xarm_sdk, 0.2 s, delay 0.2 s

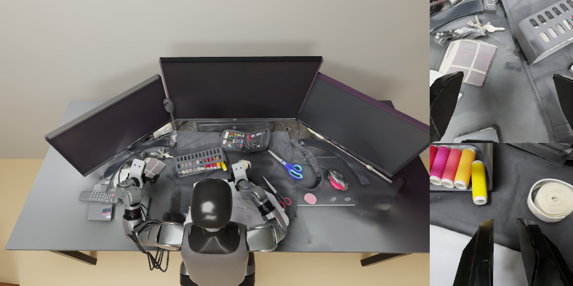R 343 -71 77, 76 26 -60, 32 -95 0, 18. L 282 298 172, 73 -25 -63, -30 -95 4, 82. Camera -188 -16 1130, 55 4 -83, 5 -100 -1
right.set_servo_cartesian([342.7, -71.5, 76.8, -179.6, -53.1, 18.2])
right.set_gripper_position(192)
left.set_servo_cartesian([282.1, 298.1, 171.7, 176.6, -50.8, -14.7])
left.set_gripper_position(850)

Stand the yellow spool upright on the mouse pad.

right.set_servo_cartesian([345.1, -52.3, 74.4, -179.3, -54.0, 19.0])
right.set_gripper_position(176)
left.set_servo_cartesian([282.1, 298.2, 171.8, 176.6, -50.8, -14.7])
